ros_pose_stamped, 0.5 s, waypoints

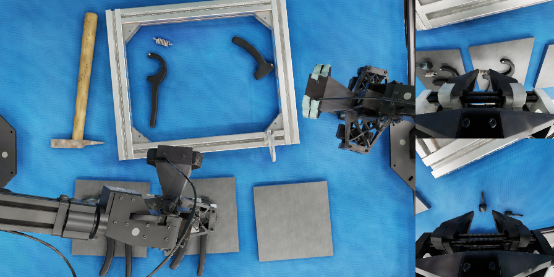R 65 -286 38, 0 -1 -100, 96 -26 0, 45. L -113 55 54, -1 0 -100, -9 -100 0, 24. Camera 1 -3 836, 2 -1 -100, -2 -100 1
right_pose: {position: {x: 0.0646, y: -0.2860, z: 0.0379}, orientation: {x: 0.795, y: 0.607, z: -0.004, w: 0.002}}
right_gripper: {position: 0.0446}
left_pose: {position: {x: -0.1130, y: 0.0550, z: 0.0536}, orientation: {x: -0.999, y: 0.047, z: 0.003, w: 0.002}}
left_gripper: {position: 0.0241}

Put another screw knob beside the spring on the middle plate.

right_pose: {position: {x: 0.0649, y: -0.2852, z: 0.0225}, orientation: {x: 0.795, y: 0.606, z: -0.004, w: 0.003}}
right_gripper: {position: 0.0449}
left_pose: {position: {x: -0.1153, y: 0.0528, z: 0.0412}, orientation: {x: -0.999, y: 0.040, z: 0.003, w: 0.000}}
left_gripper: {position: 0.0000}
